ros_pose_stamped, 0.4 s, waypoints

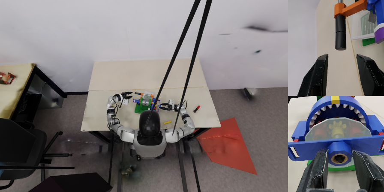R 293 -106 98, 15 96 -21, 98 -17 -5, 28. L 367 151 172, 49 -80 -35, -49 8 -87, 33. Camera -179 24 1119, 49 2 -87, 1 -100 -1
right_pose: {position: {x: 0.2931, y: -0.1058, z: 0.0978}, orientation: {x: -0.604, y: -0.492, z: -0.467, w: 0.418}}
right_gripper: {position: 0.0282}
left_pose: {position: {x: 0.3671, y: 0.1511, z: 0.1717}, orientation: {x: -0.369, y: 0.735, z: -0.567, w: 0.047}}
left_gripper: {position: 0.0326}

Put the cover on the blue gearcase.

right_pose: {position: {x: 0.2944, y: -0.1036, z: 0.0979}, orientation: {x: -0.607, y: -0.491, z: -0.467, w: 0.416}}
right_gripper: {position: 0.0000}
left_pose: {position: {x: 0.3671, y: 0.1510, z: 0.1717}, orientation: {x: -0.369, y: 0.735, z: -0.567, w: 0.046}}
left_gripper: {position: 0.0317}
